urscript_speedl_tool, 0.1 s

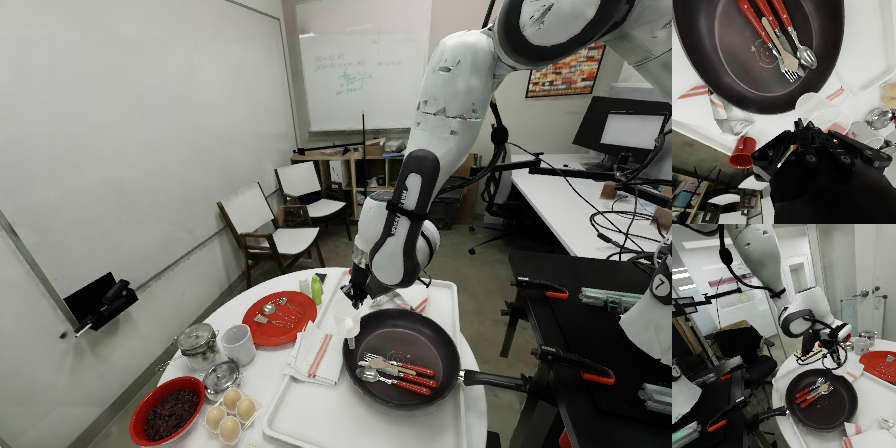R 15 542 594, -20 97 10, -85 -12 -52, 7. Camera 712, -4 44 90, 100 8 0

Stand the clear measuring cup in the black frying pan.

speedl(in_tool([0.052, -0.138, 0.000, 0.00, 0.00, 0.00]), a=5)
rq_move(254)
